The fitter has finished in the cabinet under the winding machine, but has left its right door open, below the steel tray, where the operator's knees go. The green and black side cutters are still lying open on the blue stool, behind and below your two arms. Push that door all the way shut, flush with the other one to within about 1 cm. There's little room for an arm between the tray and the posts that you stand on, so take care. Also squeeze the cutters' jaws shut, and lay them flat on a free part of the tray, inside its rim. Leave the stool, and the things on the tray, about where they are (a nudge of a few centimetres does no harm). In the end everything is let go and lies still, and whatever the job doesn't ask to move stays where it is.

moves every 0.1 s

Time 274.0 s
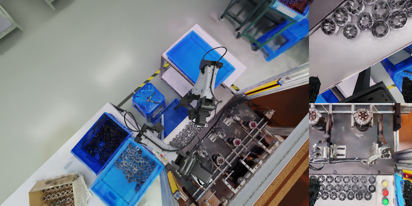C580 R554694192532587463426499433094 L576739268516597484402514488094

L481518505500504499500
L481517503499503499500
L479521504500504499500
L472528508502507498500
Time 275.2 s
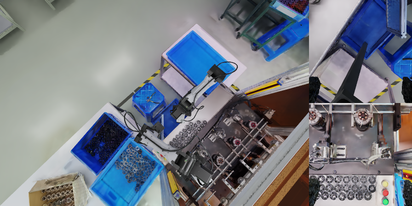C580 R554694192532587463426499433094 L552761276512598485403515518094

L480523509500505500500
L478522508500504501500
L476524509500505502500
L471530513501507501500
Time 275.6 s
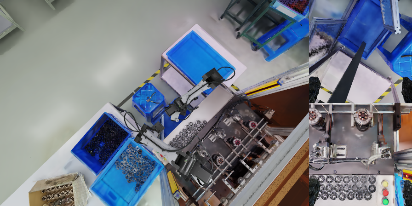C580 R554694192532587463426499433094 L545769279512598485405515527094

L479523511500505501500
L477523510500504502500
L475525511500505503500
L472531515501507502500
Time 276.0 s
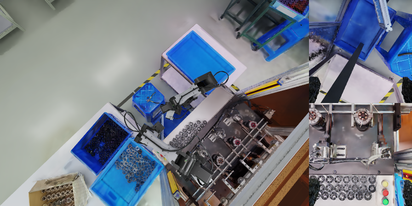C580 R554694192532587463426499433094 L537777282510598484407515535094

L480524512501505502500
L478524510500505503500
L476526510500505503500
L473533514500507502500
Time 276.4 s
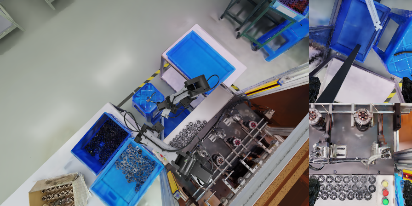C580 R554694192532587463426499433094 L531786286508598484411514542094

L478524510500505502500
L473523506499505504500
L468524504499505505500
L464531506499507505500
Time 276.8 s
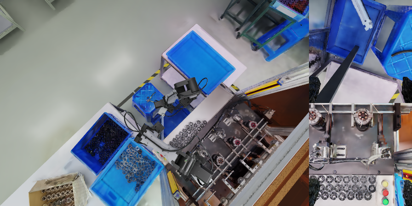C580 R554694192532587463426499433094 L525795289506598483414514549094

L471523504499505504500
L470523501499505505500
L468525499499506505500
L466533500498508504500
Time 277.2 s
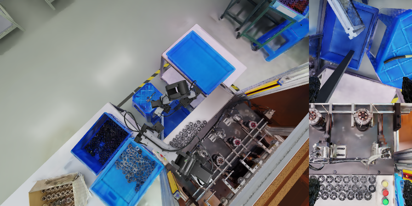C580 R554694192532587463426499433094 L517804289502598482415511552094

L474525501499508503500
L474525499498508503500
L473527495498509504500
L471535494497510503500
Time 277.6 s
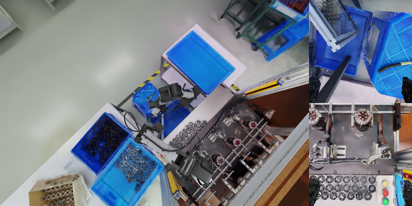C580 R554694192532587463426499433094 L510813289498598482418509557094

L479527495498508502500
L479526492497508502500
L478528489496508503500
L479531487496508502500
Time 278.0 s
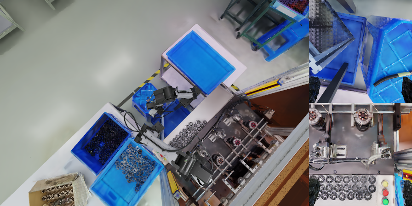C580 R554694192532587463426499433094 L503822287494598481422508562094

L484534482495508501500
L487535476493508501500
L491525479494506501500
L500522474492505500500
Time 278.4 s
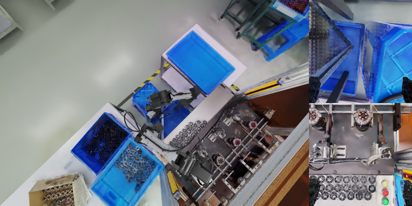C580 R554694192532587463426499433094 L500832283491597478426508566094

L505520470490504499500
L515518463488502498500
L525515460486501496500
L532508462486499496500
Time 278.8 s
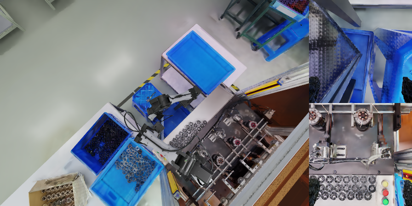C580 R554694192532587463426499433094 L503837274491595470426514566094

L537505465486498495500
L541505468487497493500
L546507469488495491500
L550508470489494490500
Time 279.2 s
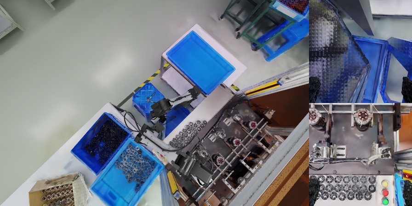C580 R554694192532587463426499433094 L511837264494591459423522560094

L552508471489493489500
L552506471489493489500
L550505471489493488500
L547504470489493488500
